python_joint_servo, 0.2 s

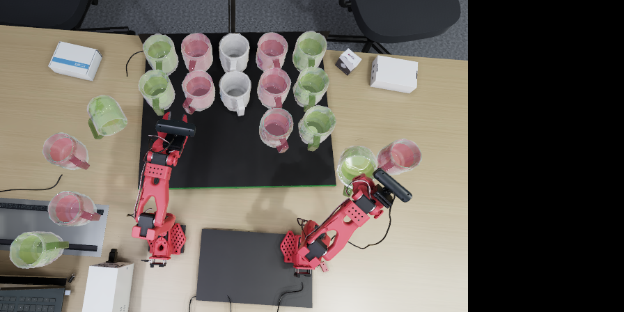R joints 41 -35 15 75 -105, 147 -330 158, 43 -37 -83, 81 56 17, 4. L joints 7 -16 10 38 92, 290 162 182, 84 -9 -53, -12 -99 -1, 35. Camera 2 0 919, 25 1 -97, 6 -100 0
right.servo_j([0.712, -0.609, 0.264, 1.312, -1.831])
right.gripper.move(0.004)
left.servo_j([0.118, -0.277, 0.176, 0.655, 1.600])
left.gripper.move(0.035)

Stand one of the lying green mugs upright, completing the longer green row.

right.servo_j([0.603, -0.631, 0.291, 1.430, -1.901])
right.gripper.move(0.000)
left.servo_j([0.111, -0.280, 0.176, 0.653, 1.594])
left.gripper.move(0.036)
